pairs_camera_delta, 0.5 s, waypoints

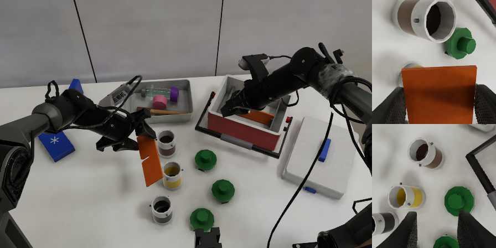R 106 -34 883, -61 35 71, 70 -20 69, 30. L -107 38 929, 60 33 72, 76 -51 -40, 51. Camera 919, 0 -59 -81

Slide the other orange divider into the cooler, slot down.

R: position x=-41 y=+31 z=-35 rotation rx=-5.5 ry=+1.2 rz=+10.0 grip=-1 | L: position x=+41 y=-30 z=-28 rotation rx=+3.2 ry=+7.9 rz=-6.9 grip=-40
